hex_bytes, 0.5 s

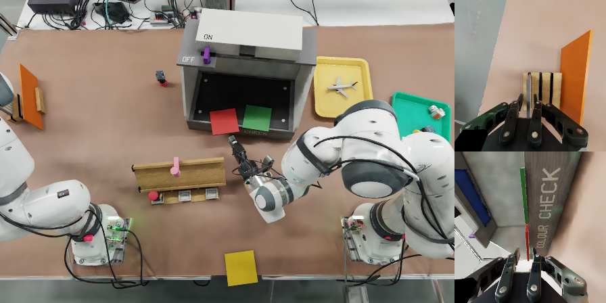R 7 952 397, -47 0 88, 0 100 0, 31. L -1008 940 601, -2 100 5, 94 0 34, 26. Camera 1042, -1 94 35, 100 1 0

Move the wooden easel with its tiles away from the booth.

800800800800800800A2F7C687057B8047FB7CDB22
